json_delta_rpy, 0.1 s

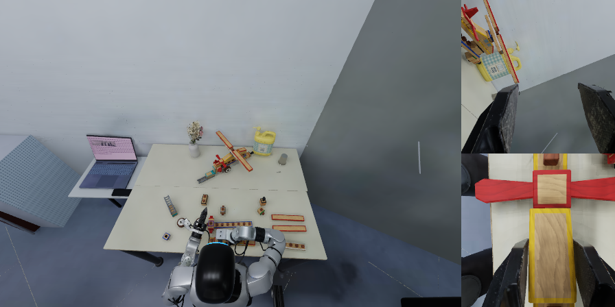R 191 -5 42, 1 44 -90, 100 -2 0, 31. L 289 96 213, 92 -29 28, -34 -16 93, 50. Camera -57 -44 1066, 65 2 -76, 3 -100 -1

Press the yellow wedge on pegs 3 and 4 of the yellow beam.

{"right": {"position": {"x": 0.0, "y": 0.4, "z": -0.6}, "grip": 0.00}, "left": {"grip": 0.62}}
